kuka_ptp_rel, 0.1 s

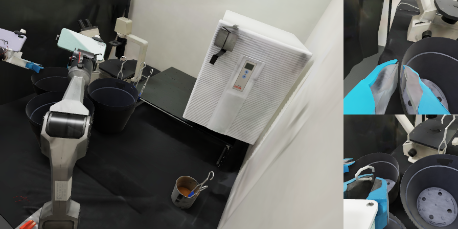R joints 39 94 -96 8 39 137, 421 73 279, 64 54 -54, 57 -81 -13, 5. L joints 14 69 -51 -27 16 158, 452 323 175, 88 -1 -48, 9 -98 19, 1. Camera -262 -538 775, 81 21 -55, 42 -86 28

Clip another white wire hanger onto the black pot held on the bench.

R: PTP_REL {A1 0.04, A2 0.04, A3 -0.06, A4 -0.04, A5 0.01, A6 0.08}
R: GRIP(0.0)
L: GRIP(0.0)
